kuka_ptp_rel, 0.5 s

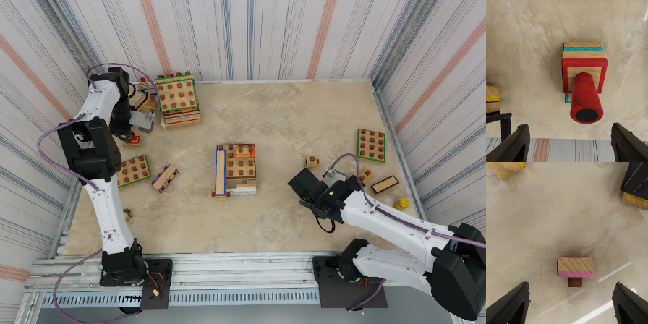R joints 42 64 33 -47 29 69, 197 -241 64, 45 -24 -86, -50 -86 -2, 59. L joints 7 134 118 -71 -14 97, 460 409 70, 3 26 -96, -100 -1 -4, 59. Camera -113 -6 845, 49 0 -87, -2 -100 -1

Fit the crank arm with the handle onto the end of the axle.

R: PTP_REL {A1 -2.50, A2 2.43, A3 -3.39, A4 6.96, A5 -0.54, A6 -2.76}
R: GRIP(59.7)
L: PTP_REL {A1 0.37, A2 0.65, A3 -3.49, A4 3.77, A5 0.15, A6 0.75}
L: GRIP(59.7)
